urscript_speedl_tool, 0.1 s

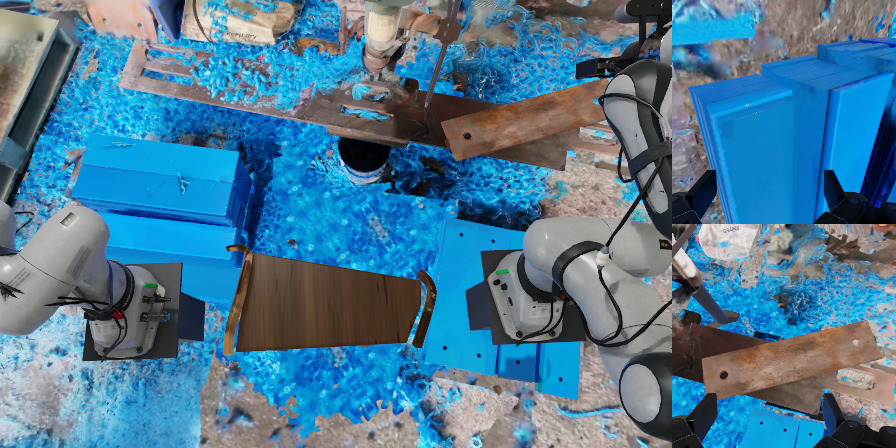R 521 787 539, -2 90 44, 100 0 4, 89. L -808 1437 254, 43 76 48, 10 -57 81, 90. Camera 1163, 0 96 28, 100 0 0

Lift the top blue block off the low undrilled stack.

speedl(in_tool([0.000, 0.000, 0.000, 0.00, 0.00, 0.00]), a=5) # right
rq_move(1) # right
speedl(in_tool([-0.001, -0.022, 0.031, 0.00, 0.00, 0.00]), a=5) # left
rq_move(0) # left
